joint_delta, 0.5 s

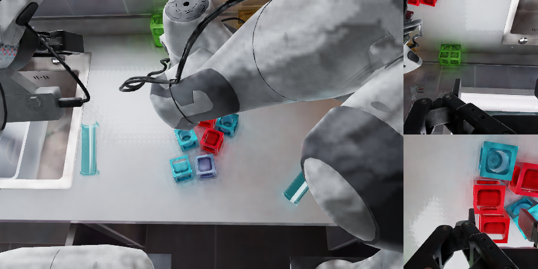R joints 29 11 6 -137 -4 148 -40, 405 65 92, 0 -1 -100, -98 21 0, 56. L joints 3 -64 8 -161 2 127 5, 350 288 402, 49 0 -87, -3 100 -2, 88. Camera -2 2 912, 37 7 -92, 2 -100 -7

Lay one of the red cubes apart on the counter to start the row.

R497535496509497529499499
